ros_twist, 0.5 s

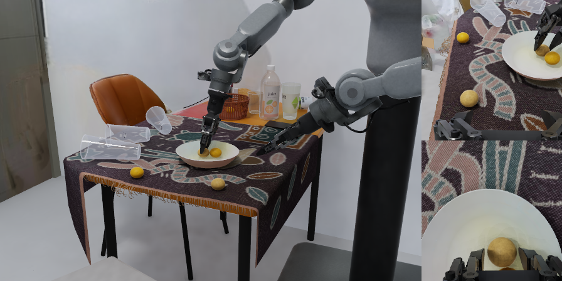R 525 79 30, 16 27 -95, 18 -95 -24, 46. L 283 219 112, 78 -10 -61, -13 -99 0, 89. Camera -13 1267 493, 38 -87 -31, -92 -40 0

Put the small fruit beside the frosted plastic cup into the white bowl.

right_twist: {linear: {x: -0.006, y: -0.042, z: 0.141}, angular: {x: -0.02, y: -0.01, z: -0.06}}
right_gripper: {position: 0.047}
left_twist: {linear: {x: 0.142, y: 0.034, z: -0.016}, angular: {x: 0.03, y: 0.20, z: 0.10}}
left_gripper: {position: 0.055}
